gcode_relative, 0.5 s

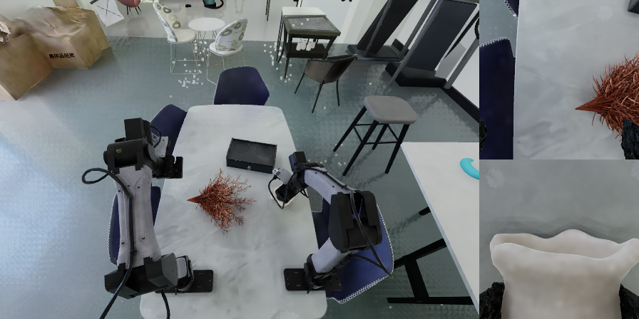R 324 -171 59, 20 15 -97, 63 -77 1, 73. L 270 280 305, 48 1 -88, 3 -100 0, 94. Camera -127 53 843, 64 -3 -77, -2 -100 2

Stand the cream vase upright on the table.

T1 G91 G1 X-10.6 Y-2.0 Z-14.8 A0.0 B2.3 C-0.1 S93.7
